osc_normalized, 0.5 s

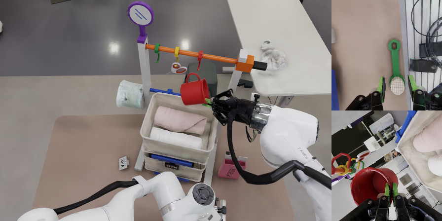R 513 -159 503, 51 81 -29, -53 3 -84, 8. L 212 -118 99, 0 1 -100, -100 1 0, 45. Camera 3 -10 1233, 55 0 -84, -1 -100 0

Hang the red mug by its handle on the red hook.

[0.037, 0.095, 0.030, 0.078, 0.008, 0.000, 1.00, 0.001, -0.002, -0.005, 0.000, 0.000, 0.000, -0.02]
